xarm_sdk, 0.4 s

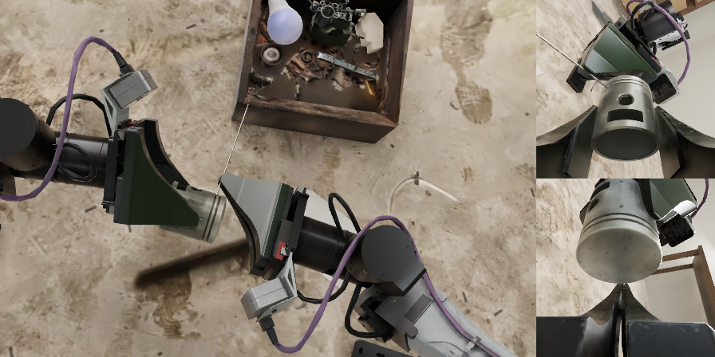R 149 -10 272, 1 100 0, 31 0 95, 1. L 111 24 288, 18 -98 7, -45 -2 90, 57. Camera 11 3 866, 27 -9 -96, 30 -94 17
right.set_servo_cartesian([149.1, -10.4, 272.3, 89.9, -18.3, 179.7])
right.set_gripper_position(13)
left.set_servo_cartesian([110.5, 23.7, 288.4, 85.2, -26.1, 12.8])
left.set_gripper_position(556)

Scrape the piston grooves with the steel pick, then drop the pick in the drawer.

right.set_servo_cartesian([140.0, -10.0, 258.9, 89.8, -41.0, 180.6])
right.set_gripper_position(0)
left.set_servo_cartesian([109.4, 25.8, 303.8, 73.5, -50.3, 20.0])
left.set_gripper_position(151)
